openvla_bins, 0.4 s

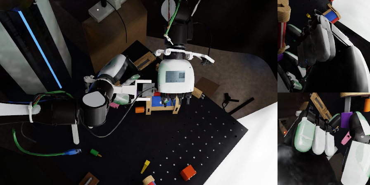R -15 -1 863, 18 46 87, 2 88 -47, 14, tips 38 92 69, 39 52 72, 24 75 5, 40 72 -8, 55 70 -19. L 83 -2 863, -31 37 87, 2 92 -39, 16, tips 17 -94 80, 18 -50 80, 14 -73 18, 31 -73 7, 48 -74 -3. Camera 913, 0 -41 -91

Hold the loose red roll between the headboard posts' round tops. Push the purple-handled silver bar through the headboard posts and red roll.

130 128 128 128 128 128 0 128 128 128 128 128 128 128 128 128 128 128 128 128 128 128 127 128 128 128 128 128 0 128 128 128 128 128 128 128 128 128 128 128 128 128 128 128
